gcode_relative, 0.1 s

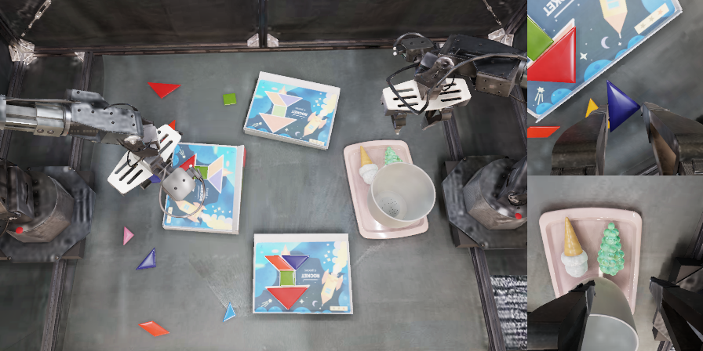R 127 -281 143, -2 -2 -100, 9 -100 2, 45. L 59 240 75, -1 7 -100, -76 65 5, 28. Camera -279 25 918, 37 -1 -93, -3 -100 0

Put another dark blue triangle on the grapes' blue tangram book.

T1 G91 G1 X0.0 Y0.0 Z0.0 A0.0 B0.0 C0.0 S45.4
T2 G91 G1 X0.5 Y-8.8 Z0.6 A0.4 B0.3 C-4.0 S17.1
